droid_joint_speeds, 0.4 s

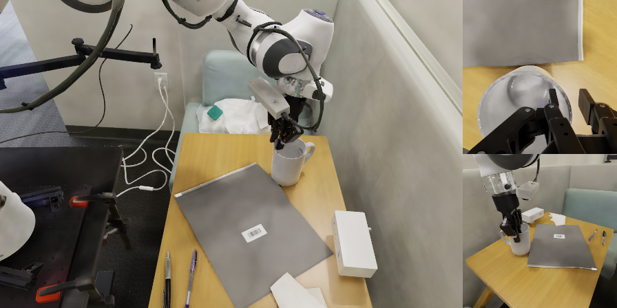R joints 24 48 -2 -86 0 126 0, 611 259 109, -16 -5 -99, -37 93 1, 29. Camera 435 -380 713, 5 70 -71, 100 -8 0

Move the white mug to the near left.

[0.00, -0.01, 0.00, 0.00, 0.00, -0.02, 0.00, 1.00]
